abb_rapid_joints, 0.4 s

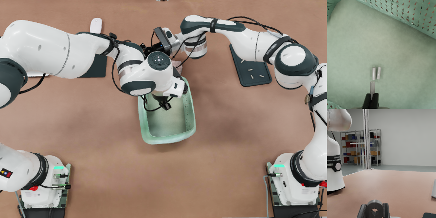R joints 3 87 63 -69 34 129 -121, 462 157 146, -43 90 1, 90 43 -1, 22. L joints -25 26 -36 -122 25 141 -17, 285 28 85, 0 -2 -100, -87 -49 1, 5. Camera -94 18 1035, 35 0 -94, -1 -100 -1
T_ROB_R: MoveAbsJ [3.3,87.1,63.3,-69.0,34.3,129.1,-121.0], vmax, fine, tool0;
T_ROB_R: g_MoveTo 21.6;
T_ROB_L: MoveAbsJ [-25.2,26.3,-35.9,-121.7,24.8,141.3,-16.7], vmax, fine, tool0;
T_ROB_L: g_MoveTo 4.7;

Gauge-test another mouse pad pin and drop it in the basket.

T_ROB_R: MoveAbsJ [3.7,87.1,63.2,-68.6,34.2,129.2,-120.9], vmax, fine, tool0;
T_ROB_R: g_MoveTo 0.0;
T_ROB_L: MoveAbsJ [-24.7,25.5,-36.6,-120.4,23.7,138.6,-17.4], vmax, fine, tool0;
T_ROB_L: g_MoveTo 24.4;
